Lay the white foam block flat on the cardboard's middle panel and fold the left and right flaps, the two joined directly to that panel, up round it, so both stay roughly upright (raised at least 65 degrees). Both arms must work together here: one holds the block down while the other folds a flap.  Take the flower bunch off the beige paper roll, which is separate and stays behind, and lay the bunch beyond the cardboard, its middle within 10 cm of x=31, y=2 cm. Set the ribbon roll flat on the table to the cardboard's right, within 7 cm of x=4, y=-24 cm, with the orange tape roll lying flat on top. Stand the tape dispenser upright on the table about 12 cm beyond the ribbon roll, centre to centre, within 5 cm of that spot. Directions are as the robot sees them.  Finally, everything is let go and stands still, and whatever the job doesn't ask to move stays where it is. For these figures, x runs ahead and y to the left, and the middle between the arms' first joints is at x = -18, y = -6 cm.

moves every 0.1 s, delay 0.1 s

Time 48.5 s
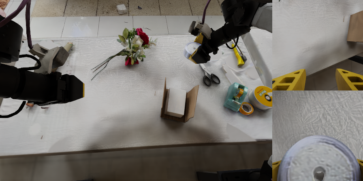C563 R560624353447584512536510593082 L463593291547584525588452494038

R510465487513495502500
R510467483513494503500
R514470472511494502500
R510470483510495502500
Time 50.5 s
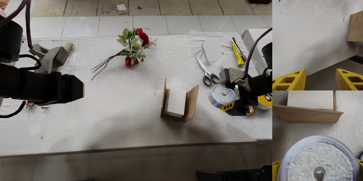C563 R571618300443582505515505599082 L463593291547584525588452494038

R480509481506492502500
R477514486506492502500
R480516497507495502500
R485514506508498502500
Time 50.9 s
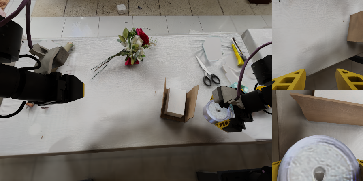C563 R567625289443582498506507600082 L463593291547584525588452494038

R489510511509500502500
R492509514508500502500
R495508514507501502500
R496507514506501502500
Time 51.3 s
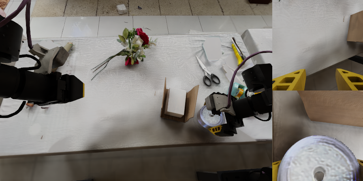C563 R564632288443582499504504600082 L463593291547584525588452494038

R496501512506501502500
R496499513505500502500
R496499512505500502500
R496501511504500501500
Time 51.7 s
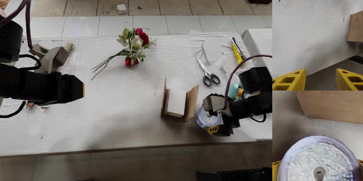C563 R564635289443582500504503600082 L463593291547584525588452494038

R496498509504500501500
R496498509504500502500
R496500509504500501500
R497501508504500501500
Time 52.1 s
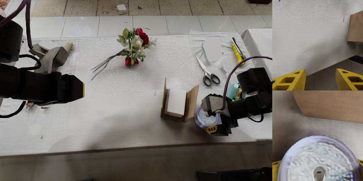C563 R564637289442582500504502600082 L463593291547584525588452494038

R498501507503501501500
R498501506
R499501505
R499501504
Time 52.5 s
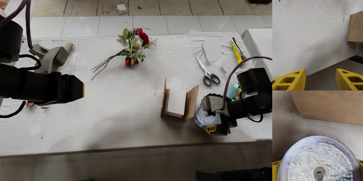C563 R563637290441581502504501600082 L463593291547584525588452494038

R499501504
R499501504
R499501504
R499501504
R499501504
R499501504
R499501504
R499501504
R500501504
R499501504501500499514
R499501504501500499513
R500500505501500499509
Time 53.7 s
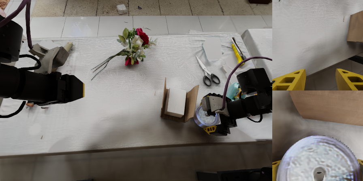C563 R563637290441581502504501600089 L463593291547584525588452494038

R500497506
R501497505
R501497505
R501497505
R501497505
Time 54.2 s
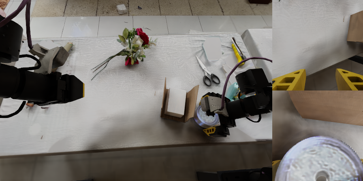C563 R563638290441581502504501600093 L463593291547584525588452494038

R500497504
R499497502
R499498500
R499498499
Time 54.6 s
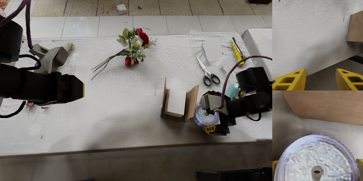C563 R563637291442582503505500600093 L463593291547584525588452494038

R499498499
R499498499
R502482499
R506467499
R508458501501502501500
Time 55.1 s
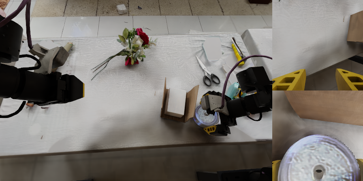C563 R563635291442582502505501600093 L463593291547584525588452494038

R511459498499503500500
R512474495494509499500
R513486494491513498500
R515495497489519497500
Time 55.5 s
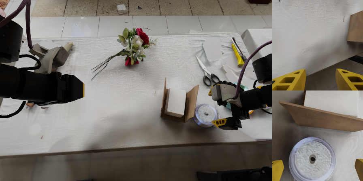C563 R566622294442581507510498600093 L463593291547584525588452494038

R517498502489524496500
R518498508490526495500
R518498510491528495500
R518498511491528495500
